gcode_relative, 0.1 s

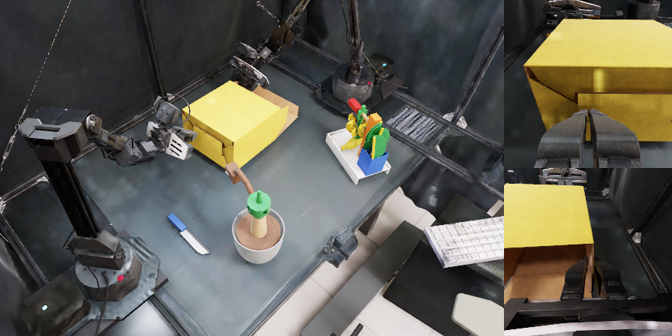R 249 -141 70, 1 92 -39, 100 0 4, 3. L 175 74 95, 9 -90 -43, -100 -10 1, 0. Camera -510 512 918, 45 -44 -78, -71 -71 0

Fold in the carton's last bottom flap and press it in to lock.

T1 G91 G1 X0.0 Y0.0 Z0.0 A0.0 B0.0 C0.0 S0.0
T2 G91 G1 X0.0 Y-1.3 Z-0.3 A0.2 B0.1 C0.1 S0.0
